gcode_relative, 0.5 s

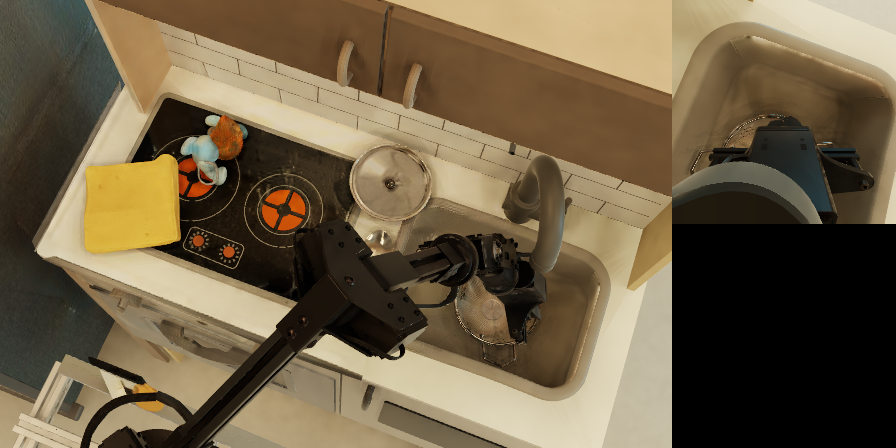R 326 -272 51, 6 -51 -86, -94 -31 12, 0. Camera 27 -156 989, 31 13 -94, 37 -93 0

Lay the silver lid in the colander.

G91 G1 X-1.0 Y3.9 Z7.2 A0.0 B0.0 C0.2 S0.0
